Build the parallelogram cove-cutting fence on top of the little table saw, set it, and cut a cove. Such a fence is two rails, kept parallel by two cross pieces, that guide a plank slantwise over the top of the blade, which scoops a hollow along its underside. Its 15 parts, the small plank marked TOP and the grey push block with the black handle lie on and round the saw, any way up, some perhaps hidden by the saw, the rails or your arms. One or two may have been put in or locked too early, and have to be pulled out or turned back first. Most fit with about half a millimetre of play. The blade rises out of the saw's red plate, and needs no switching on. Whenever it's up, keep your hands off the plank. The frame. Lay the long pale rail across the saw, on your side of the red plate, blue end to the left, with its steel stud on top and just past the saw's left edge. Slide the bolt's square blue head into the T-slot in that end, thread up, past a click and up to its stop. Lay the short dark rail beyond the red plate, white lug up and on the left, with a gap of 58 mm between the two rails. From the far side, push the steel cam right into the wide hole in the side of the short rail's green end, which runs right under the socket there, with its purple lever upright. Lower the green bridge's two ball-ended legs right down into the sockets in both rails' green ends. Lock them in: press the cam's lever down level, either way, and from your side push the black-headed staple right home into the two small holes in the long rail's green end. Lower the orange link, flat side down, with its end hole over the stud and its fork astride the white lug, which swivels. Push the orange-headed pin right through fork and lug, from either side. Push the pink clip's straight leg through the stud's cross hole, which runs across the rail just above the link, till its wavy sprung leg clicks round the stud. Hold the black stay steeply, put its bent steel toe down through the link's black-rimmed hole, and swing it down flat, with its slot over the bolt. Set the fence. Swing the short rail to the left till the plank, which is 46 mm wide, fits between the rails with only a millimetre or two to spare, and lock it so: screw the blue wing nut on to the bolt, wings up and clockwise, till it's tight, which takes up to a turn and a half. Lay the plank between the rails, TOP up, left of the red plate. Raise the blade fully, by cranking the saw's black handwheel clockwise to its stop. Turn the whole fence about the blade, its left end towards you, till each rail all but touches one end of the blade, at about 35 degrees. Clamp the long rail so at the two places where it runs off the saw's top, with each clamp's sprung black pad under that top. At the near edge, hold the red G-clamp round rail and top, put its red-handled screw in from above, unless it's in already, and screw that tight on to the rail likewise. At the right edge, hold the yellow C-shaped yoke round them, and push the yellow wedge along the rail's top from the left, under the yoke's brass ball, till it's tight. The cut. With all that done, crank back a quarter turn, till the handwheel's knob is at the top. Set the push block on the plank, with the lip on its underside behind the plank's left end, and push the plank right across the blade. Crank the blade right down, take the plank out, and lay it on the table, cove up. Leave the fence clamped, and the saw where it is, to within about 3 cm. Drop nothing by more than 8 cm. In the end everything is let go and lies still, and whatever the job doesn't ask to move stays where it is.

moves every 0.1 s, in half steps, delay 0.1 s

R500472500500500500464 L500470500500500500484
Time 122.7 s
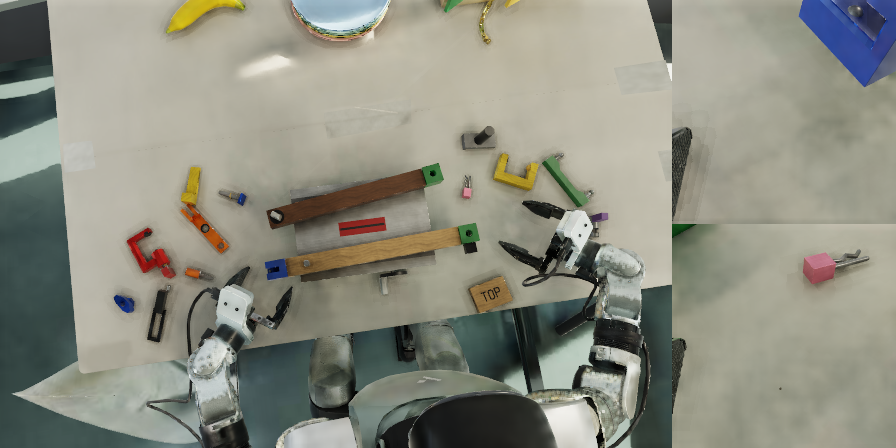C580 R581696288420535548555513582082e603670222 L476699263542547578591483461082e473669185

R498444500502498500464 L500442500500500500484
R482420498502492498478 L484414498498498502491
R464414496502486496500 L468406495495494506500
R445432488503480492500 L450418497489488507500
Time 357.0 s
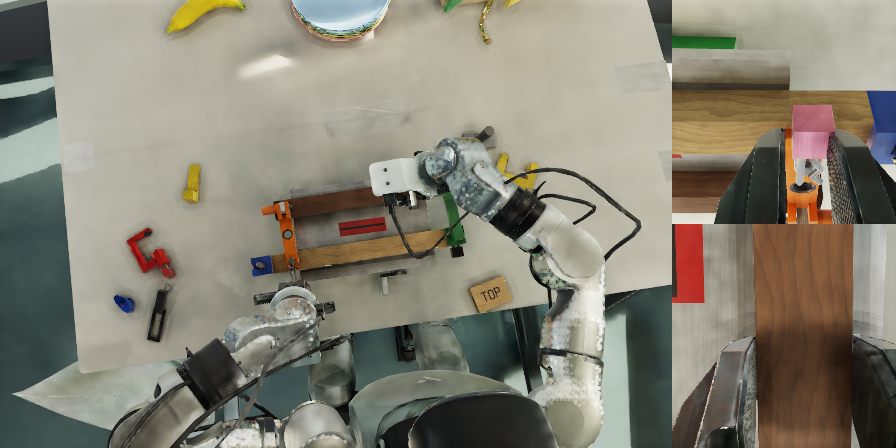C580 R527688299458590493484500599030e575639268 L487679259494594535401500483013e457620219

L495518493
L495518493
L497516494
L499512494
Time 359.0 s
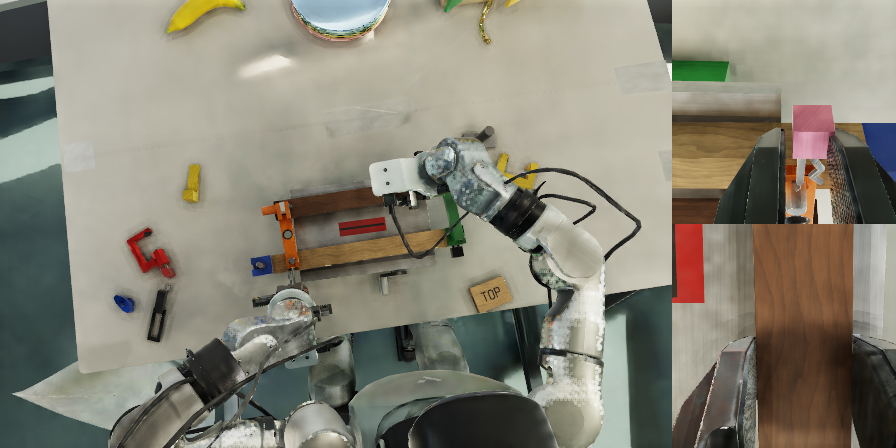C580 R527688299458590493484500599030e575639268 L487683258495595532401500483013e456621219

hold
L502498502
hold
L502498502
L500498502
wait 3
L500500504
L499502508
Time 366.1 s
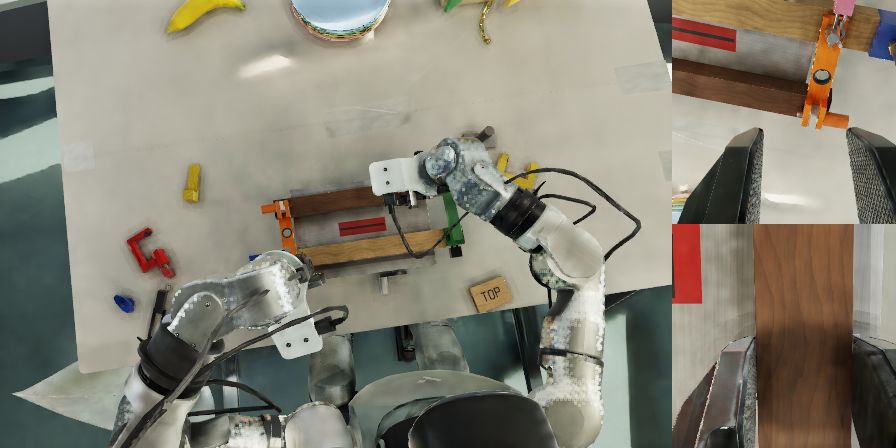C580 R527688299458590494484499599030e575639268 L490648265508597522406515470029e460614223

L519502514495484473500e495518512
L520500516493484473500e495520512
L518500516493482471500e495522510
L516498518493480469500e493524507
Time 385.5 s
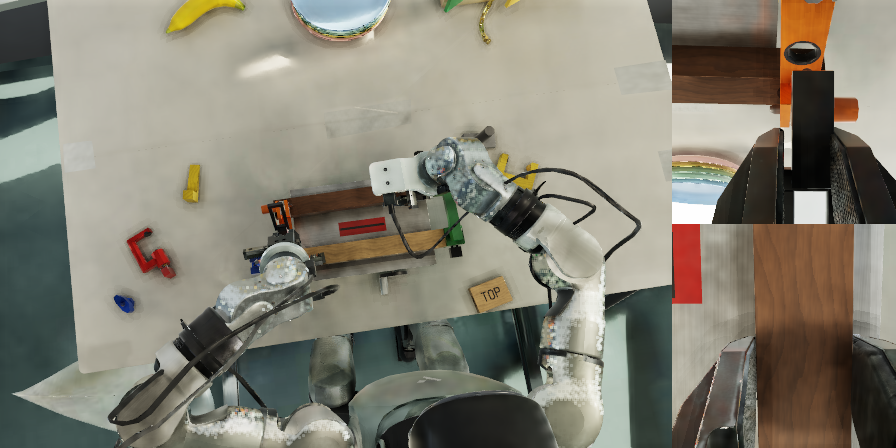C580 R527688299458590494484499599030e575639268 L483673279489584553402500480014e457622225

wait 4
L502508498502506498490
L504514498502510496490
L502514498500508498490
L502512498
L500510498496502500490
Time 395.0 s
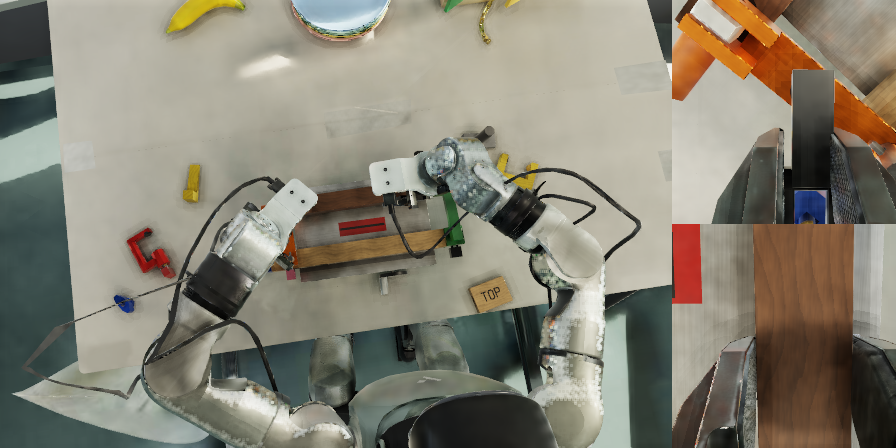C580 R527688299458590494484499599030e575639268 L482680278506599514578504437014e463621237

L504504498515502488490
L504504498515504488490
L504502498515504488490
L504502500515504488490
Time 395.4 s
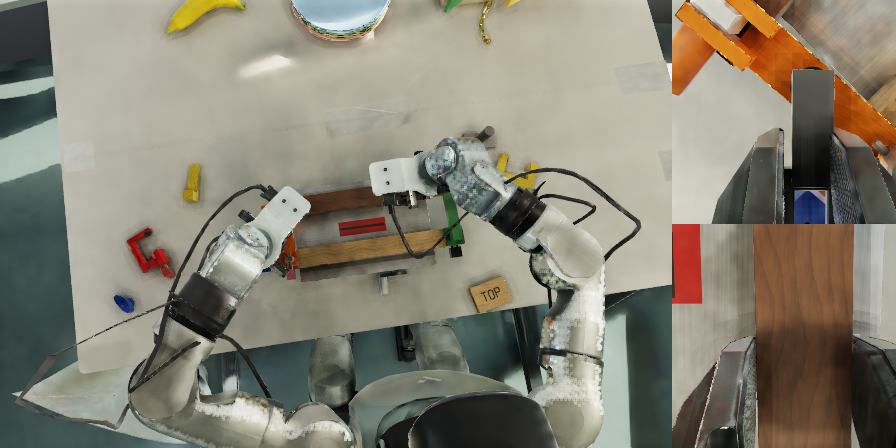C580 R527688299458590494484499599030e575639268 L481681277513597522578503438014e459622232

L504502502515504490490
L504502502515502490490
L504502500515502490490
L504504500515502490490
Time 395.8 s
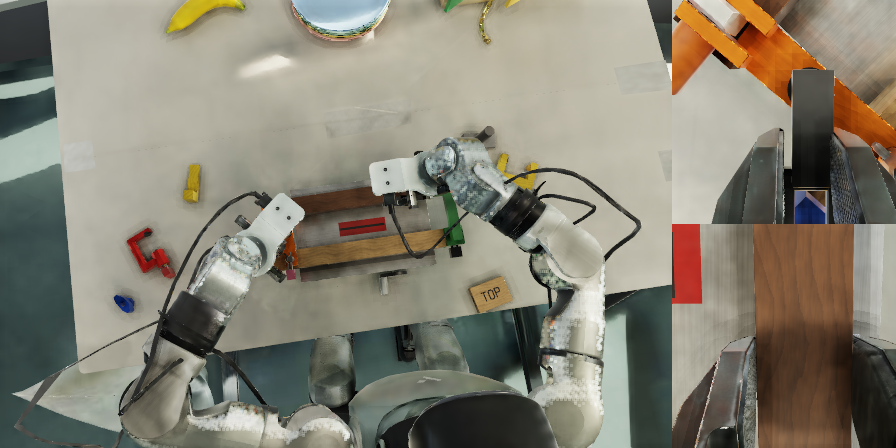C580 R527688299458590494484499599030e575639268 L481682277520593529578503438014e457623227

L504506500515504490490
L504506500515504490490
L502506500515502490490
L504504500509502493490
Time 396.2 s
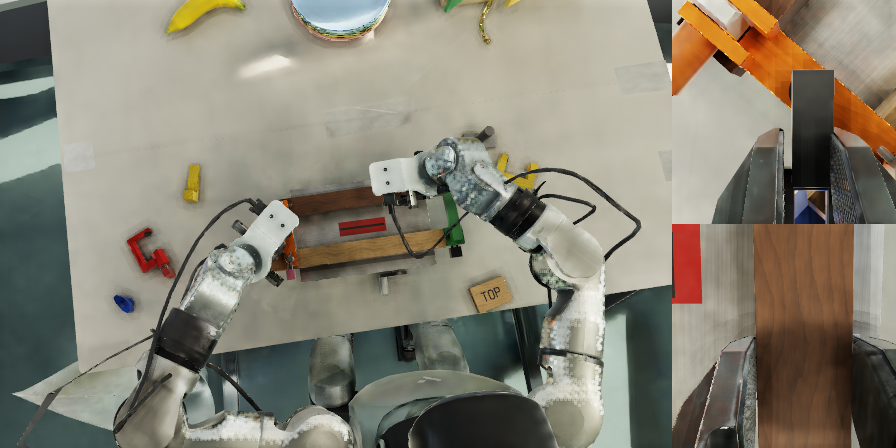C580 R527688299458590494484499599030e575639268 L481683277526589538578504438014e456624222

L504502498504502496490
hold
hold
hold
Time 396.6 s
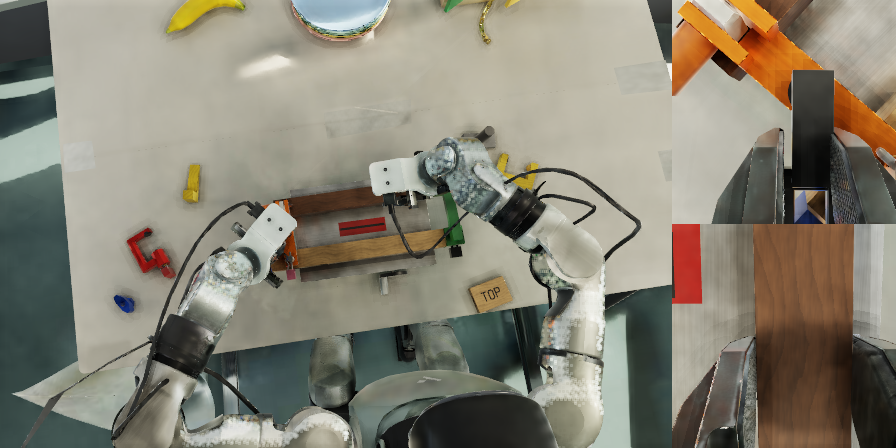C580 R527688299458590494484499599030e575639268 L481683277528587540578504438014e456624221

hold
L502502498500500500514
L502502500500500500512
L500502500500500500509
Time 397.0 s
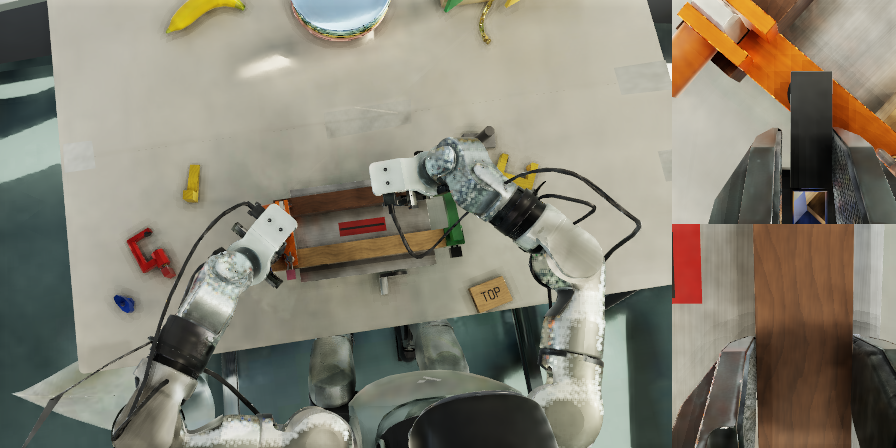C580 R527688299458590494484499599030e575639268 L482683277528587540578504438020e456624221

hold
hold
hold
L489462487
L483424474
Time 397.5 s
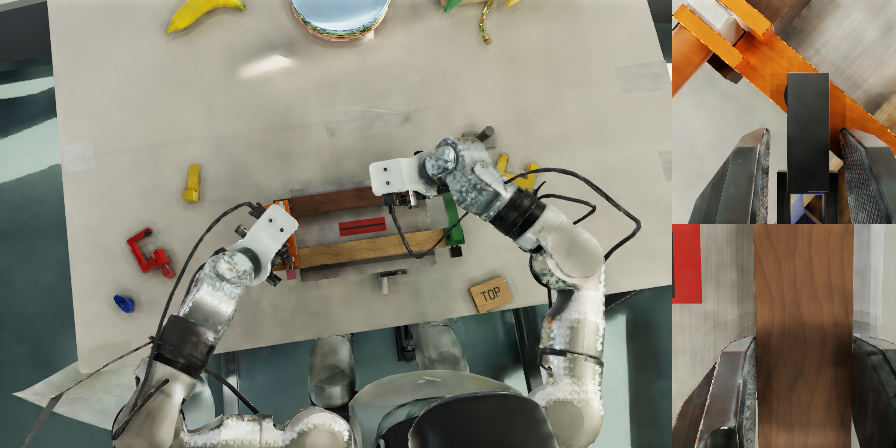C580 R527688299458590494484499599030e575639268 L481683277528587540578504438024e456624220

L486436478
L497474488
L500498496
hold
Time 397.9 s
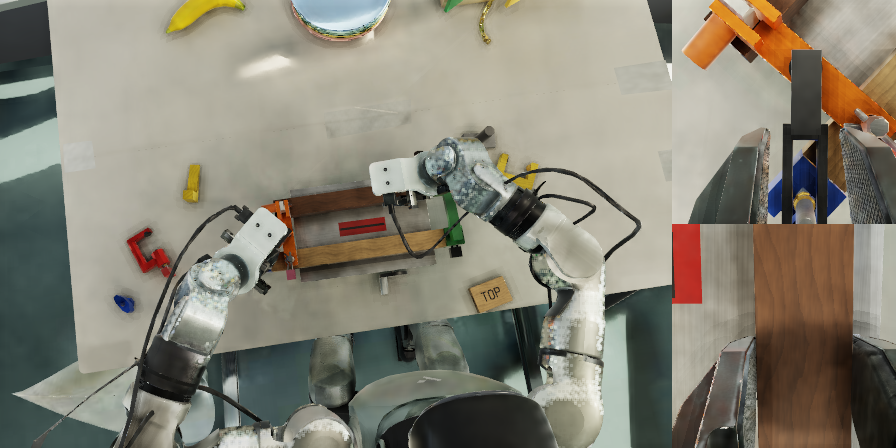C580 R527688299458590494484499599030e575639268 L479674274528587541579504438024e456622215

hold
L502496502
hold
hold
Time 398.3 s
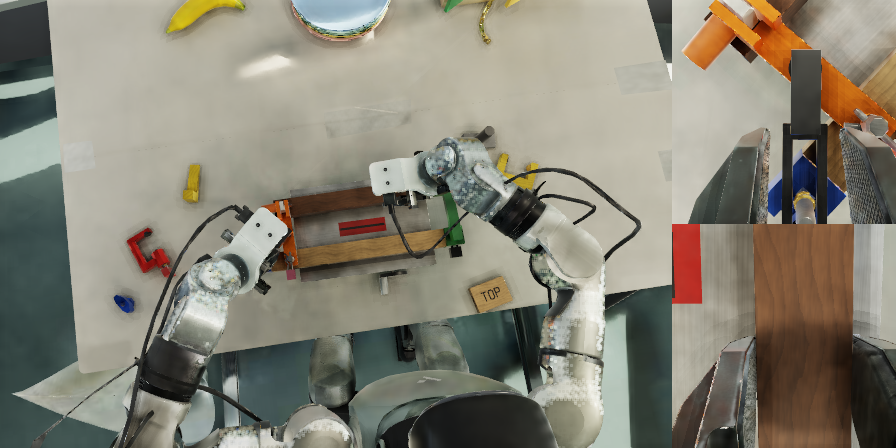C580 R527688299458590494484499599030e575639268 L479674274527587540578504438024e456622215

Le498510500
Le492528501
Le485556506
L503480512508502501500e483578512
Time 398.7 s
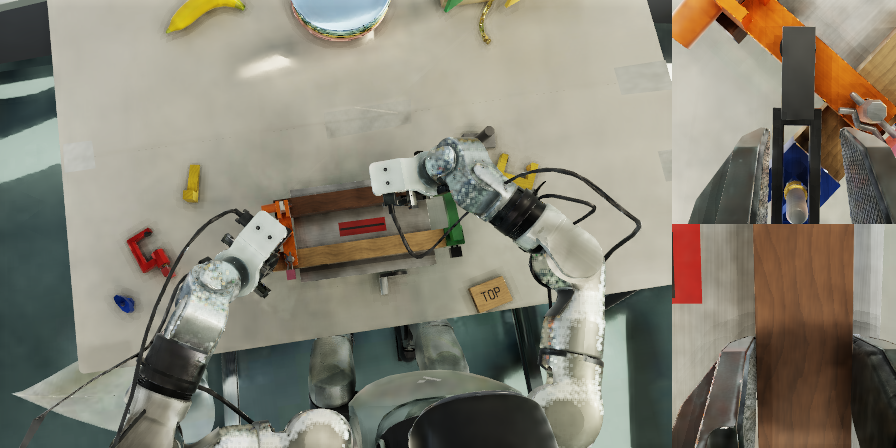C580 R527688299458590494484499599030e575639268 L479678271528590535579500438024e455625216

L505452531520502502500e486590517
L491452527520496502500e492592519
L478464516515492506500e500570516
L475484503507490507500
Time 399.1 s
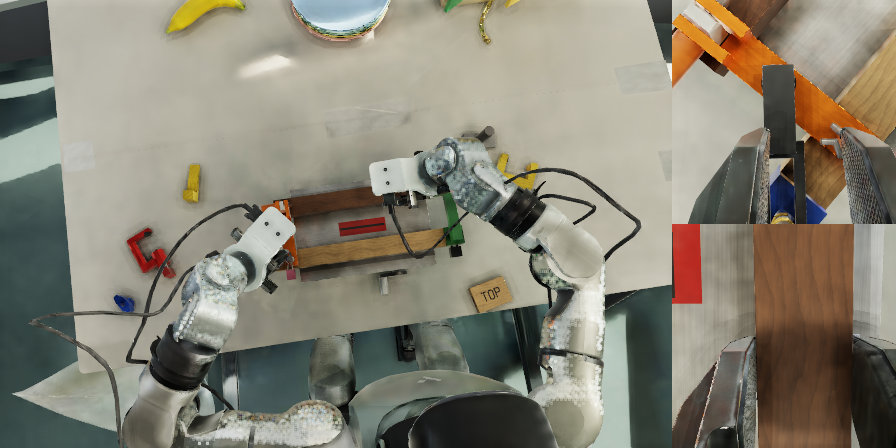C580 R527688299458590494484499599030e575639268 L482675274531587538576501435024e454638220

L478498498502490504500
L483502494498492502500
L489504493
L492502495
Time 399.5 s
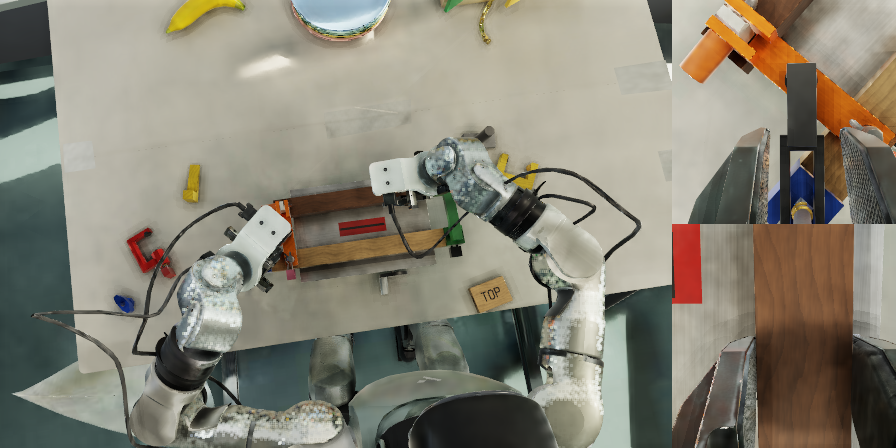C580 R527688299458590494484499599030e575639268 L480673275528587540578504437024e454642221

L494502497
hold
hold
hold
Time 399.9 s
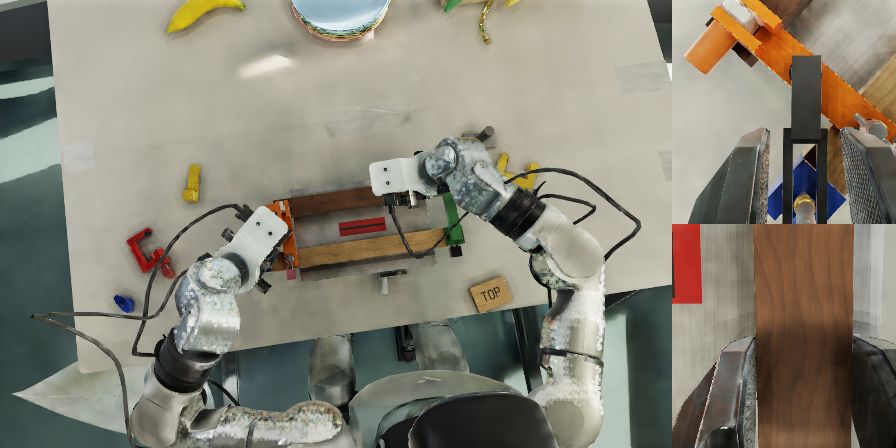C580 R527688299458590494484499599030e575639268 L479674275528587541578504438024e454641220

hold
R490500497 L481492490499514510507
R481500494 L462482482498528520507
R473500491 L450478481499538528500
R469500489 L454478481499540526500
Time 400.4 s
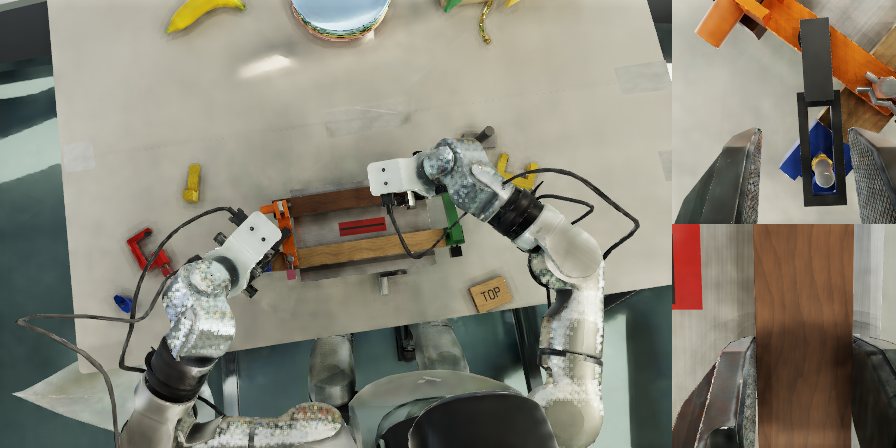C580 R526688299458591494485499599030e574639268 L474672272524590536572509431030e453636216

R469500487 L452474483501540526500
R470500483 L449464486505542529500
R468500480 L447458492507542529500
R468500478 L443456492509540531500
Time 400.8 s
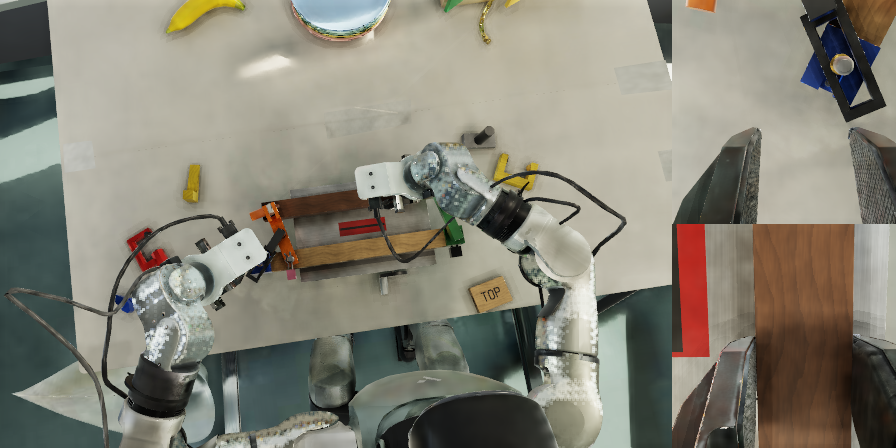C580 R521688298459591495485498599030e571639268 L465670267518594528552515416031e454630210

R478500482 L441462486505540531500
R487500487 L440470481501538532500
R491500489 L440478481501538532500
R493500491 L440488479499538530500e502496486
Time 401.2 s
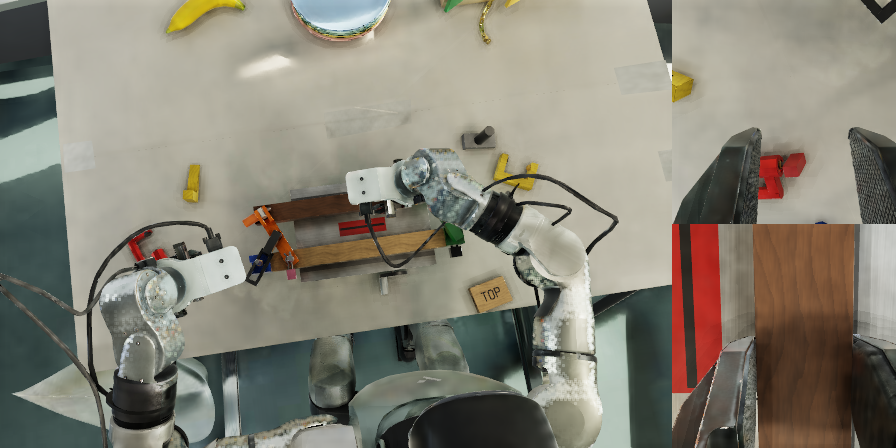C580 R519688296459591496485498599030e569639268 L455664264507596526528523407031e453632208

R493500491 L440500477499540530500e502496484
R493500491 L442502480501540530500
R493500493 L445510486505542529500
R495500493 L444528482501540530500
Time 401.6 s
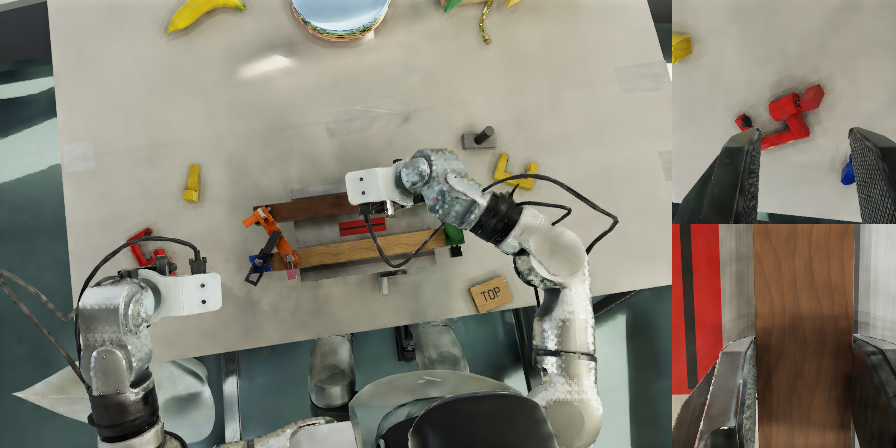C580 R518688296459591496485498599030e569639268 L444665260496597524502524403031e453633206

R496500496 L442544478497540530500
R496500496 L442554478497538530500e502496486
R496500496 L464540484496526520500e503486490
R496500496 L465538484496526518500
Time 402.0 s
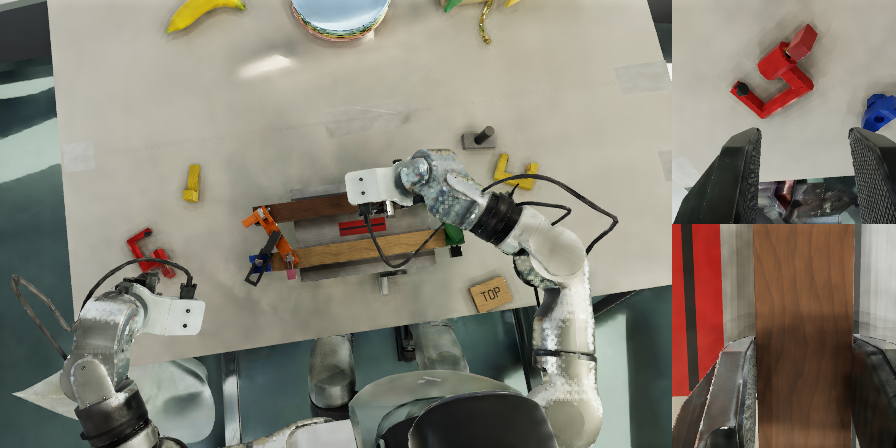C580 R518688296458591496485498599030e569639268 L434673255484596524477520405031e453635204

L460536494504532521500
L467536488498524516500
L466544480496526518500
L460548482496530522500
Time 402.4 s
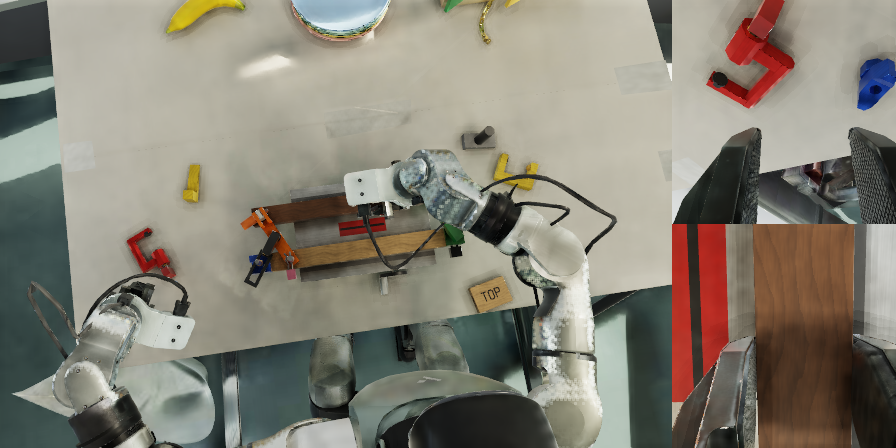C580 R518688296458591495485498599030e569639268 L427678254477593528460518410031e454635203

L466538482496524518500
L466540480494522517500
L470540483496522516500
L466540482494524517500
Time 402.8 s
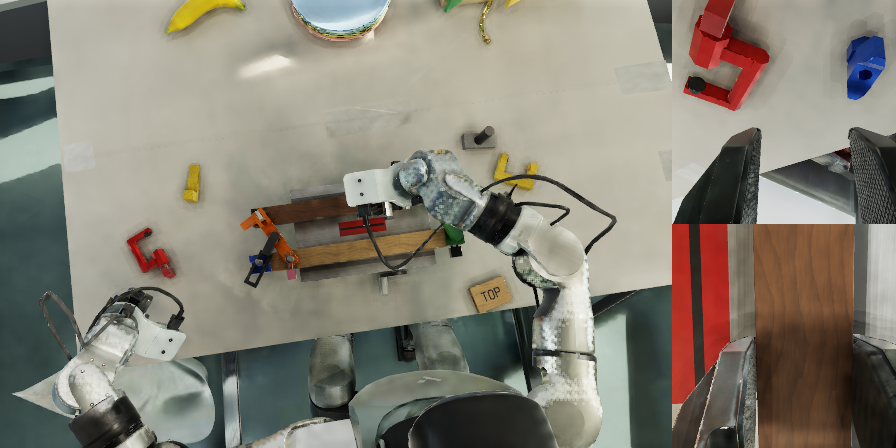C580 R518688295458591495485498599030e569639268 L421685252471590532446512417031e453638202

L479526486495516512500
L483522488495512510500
L485522490497512508500
L483522490497512510500
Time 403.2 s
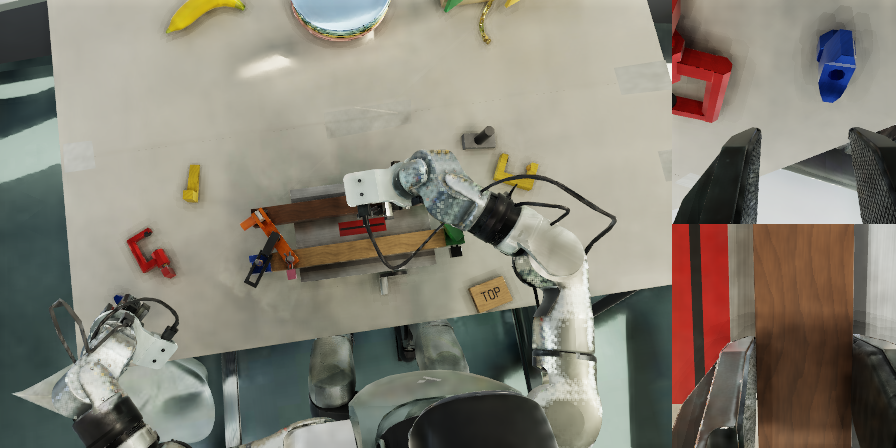C580 R518688295458591495485498599030e569639268 L416689250468588533437506422031e454640202

L487520493497510508500
L489518493497508506500
L491516493498508504500
L491516493498508504500
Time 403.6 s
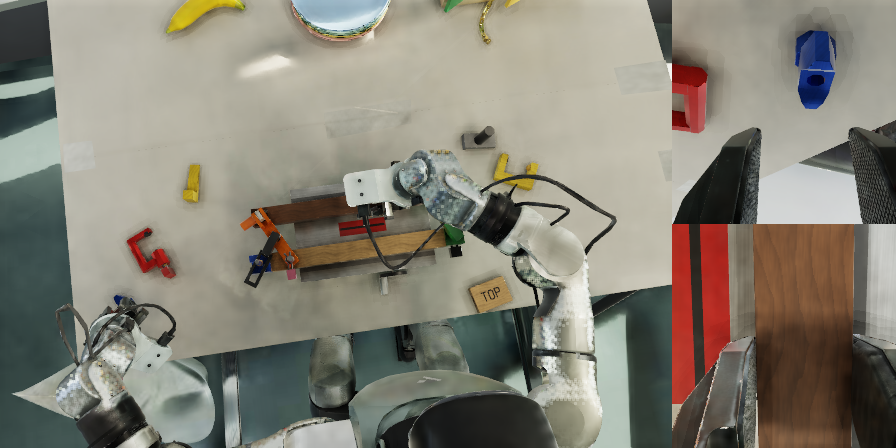C580 R518688295458591495485498599030e569639268 L414692249465587535433503426031e454641201

L491516493497508506500
L493512493498506504500
L497508494
L501506494
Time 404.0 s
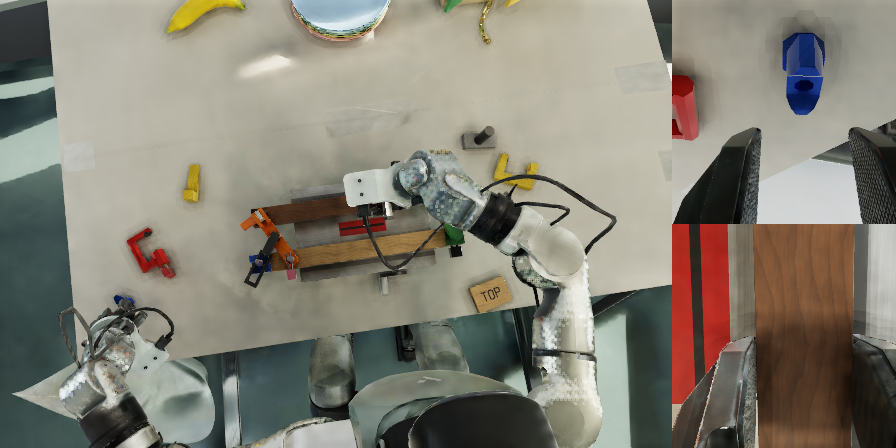C580 R518688295458591495485498599030e569639268 L412694248464586536430501429031e454641201

L502504496
L502504496
L502504496
L502504496
L500502498
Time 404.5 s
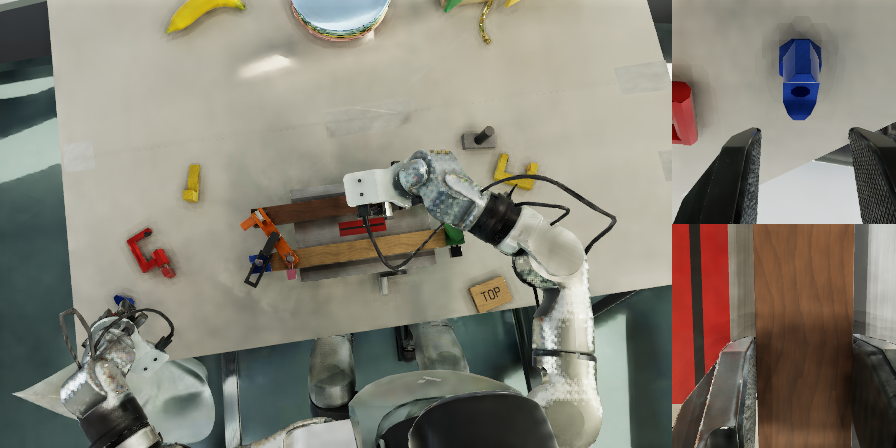C580 R518688295458591495485498599030e569639268 L412694248464586536429500429031e454641201

hold
hold
L502498504
L500498504
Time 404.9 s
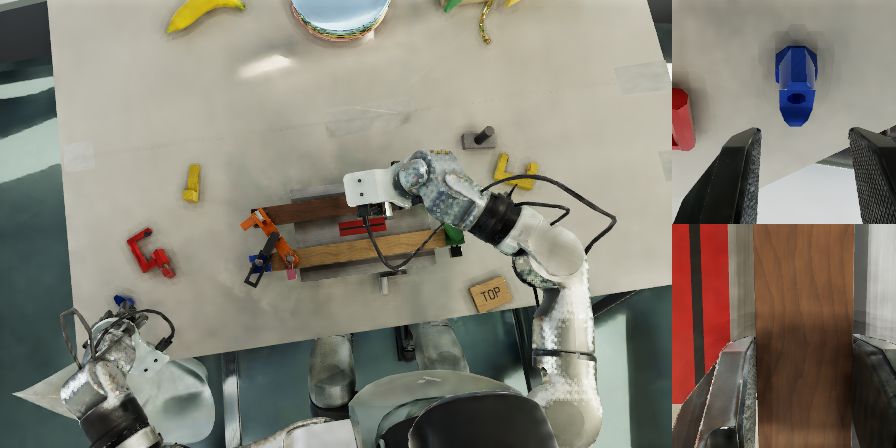C580 R518688295458591495485498599030e569639268 L412695247465587535429500429031e454641201

L500498502
hold
hold
L498510504507500507500
L495522510515500514500
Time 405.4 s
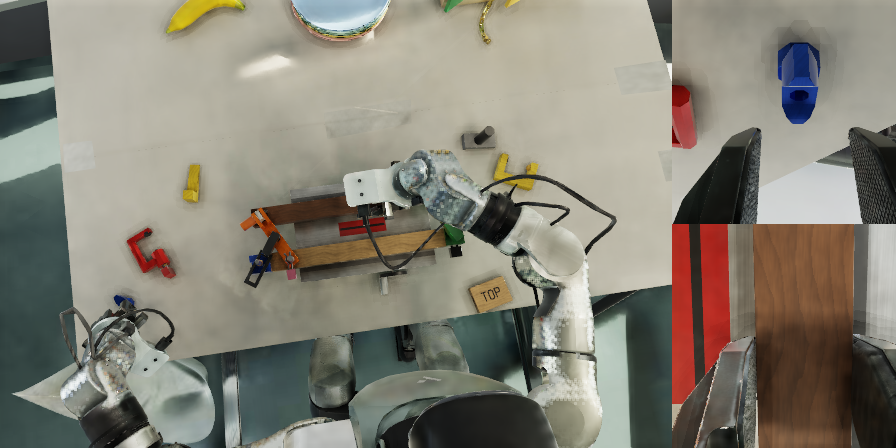C580 R518688295458591495485498599030e569639268 L412695247464586536429500429031e454642201

L493526513518502518500
L488520515516502520500
L489514511512502515500
L491514507507500511500
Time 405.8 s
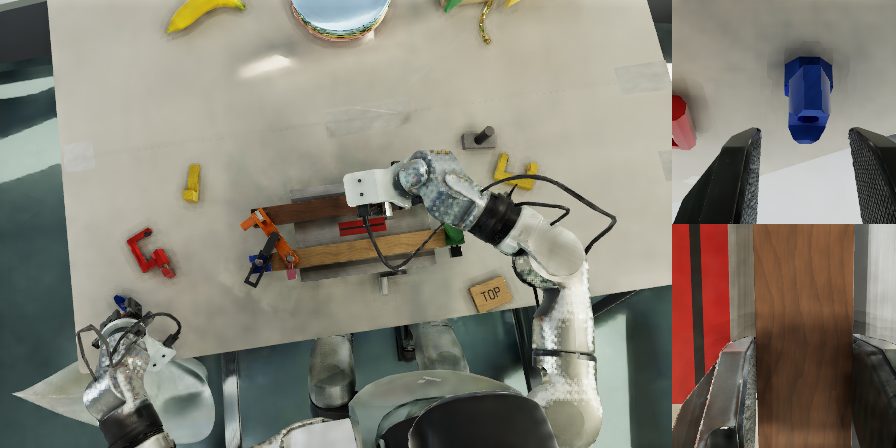C580 R518688295458591495485498599030e569639268 L411699249458579544430501429031e455647198

L493512507503500506500
L493512507
L492514503
L492518501
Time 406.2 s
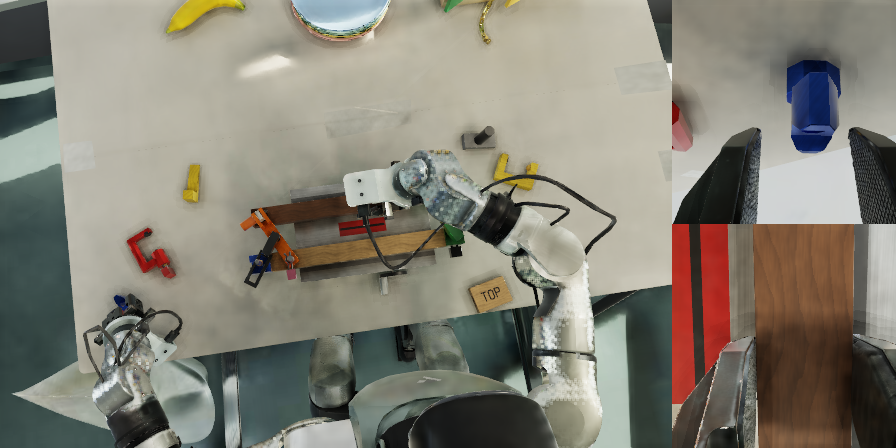C580 R518688295458591495485498599030e569639268 L410701251455577546429501429031e455649198

L494514501
L496510500
L498506498
L500504498
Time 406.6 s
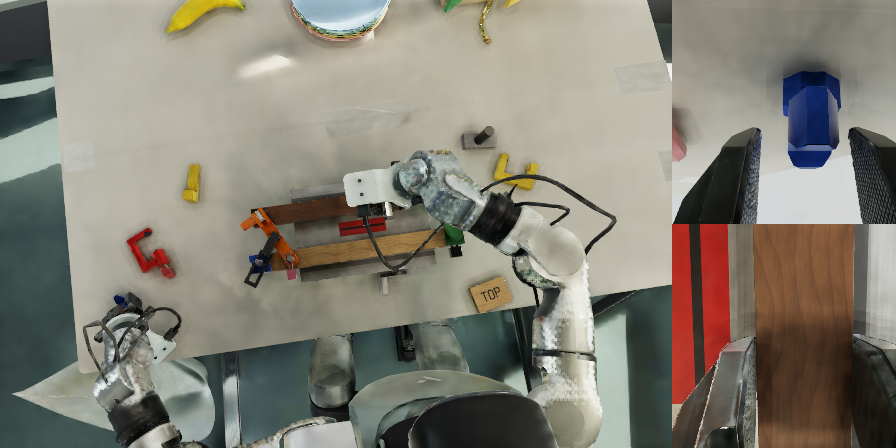C580 R518688295458591495485498599030e569639268 L409703251455577545430501429031e455650199

hold
L500502500502502502469
L500504498502502502469
L500502500500502502482
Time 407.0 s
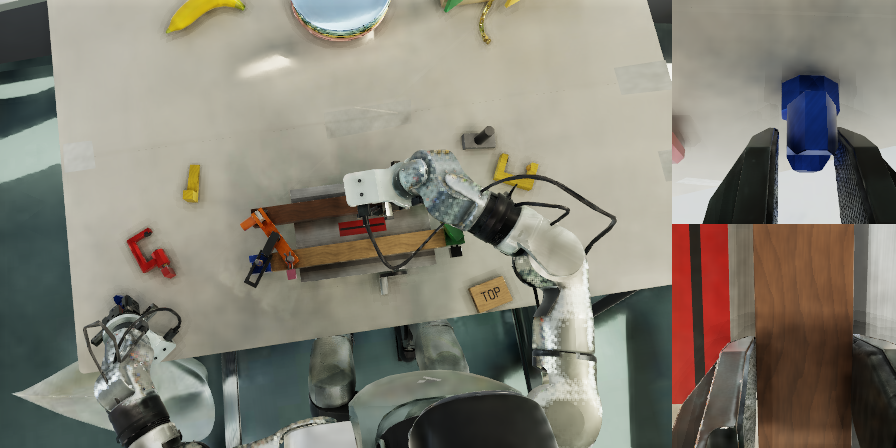C580 R518688295458591495485498599030e569639268 L409703251455577546429501429017e455650199

L502502500500500500484
L502502498498500500484
L502502498500500500484
hold
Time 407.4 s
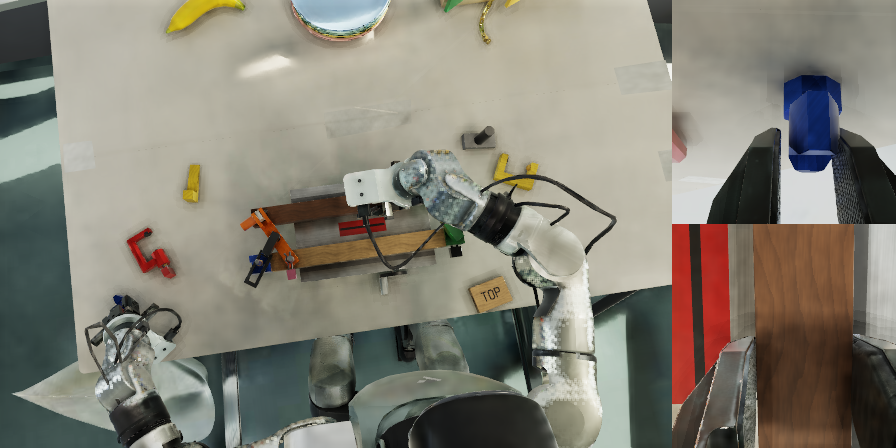C580 R518688295458591495485498599030e569639268 L409703251454576546429500430016e455650199

hold
hold
hold
L512476503500504500490
L525450507500508500490
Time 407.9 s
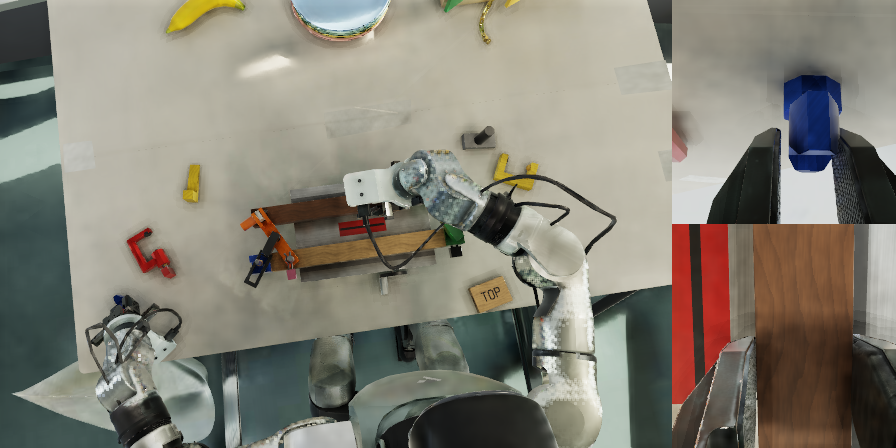C580 R518688295458591495485498599030e569639268 L409703251454576546429500430016e456650198

L550442519502516500490
L566440537506522501490
L568452538506522499490
L569454534506522499490
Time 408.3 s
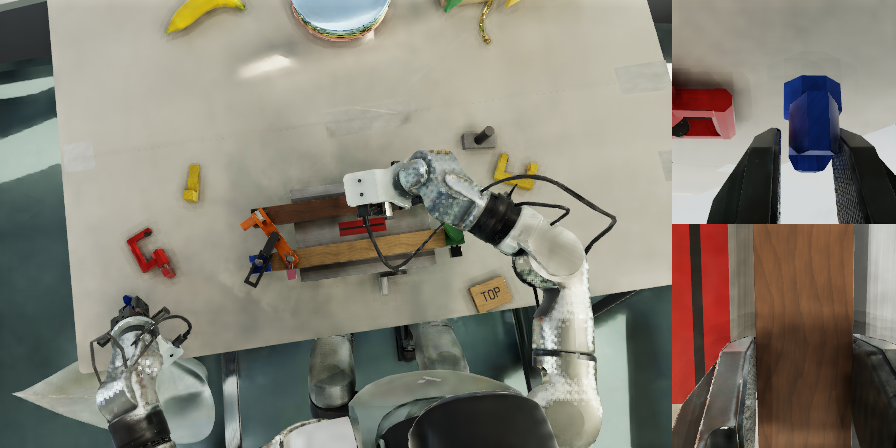C580 R518688295458591495485498599030e569639268 L417696252459577548423499436016e456645194

L571454532506522501490
L569456532506522501490
L571456530504522500490
L571458528504522498490
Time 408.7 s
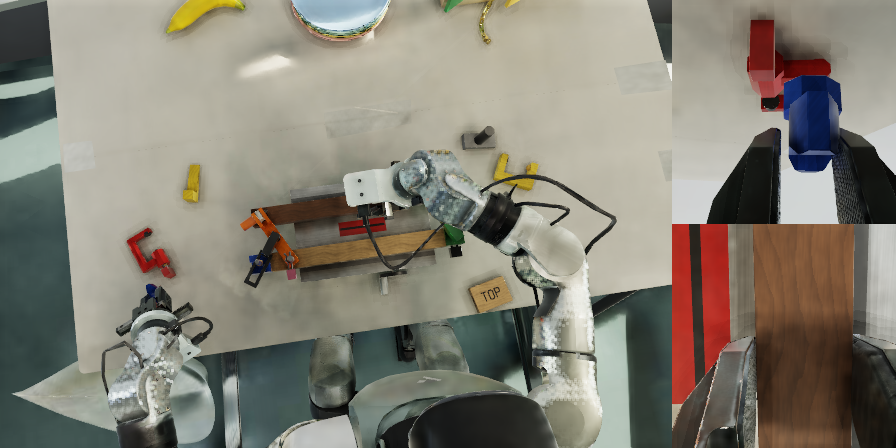C580 R518688295458591495485498599030e569639268 L429689257465577554415499447016e456643192

L570460526504522498490
L570460526502522498490
L572460524502522500490e495476510
L570462524502520500490
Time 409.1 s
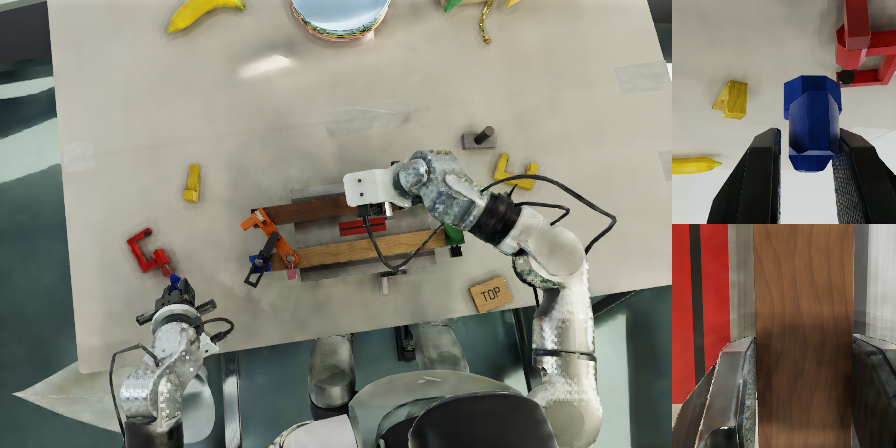C580 R518688295458591495485498599030e569639268 L441683261473577558409499459016e456641192

L570462524504520498490
L570460526504520496490
L566462521504520496490
L545474515502512496490
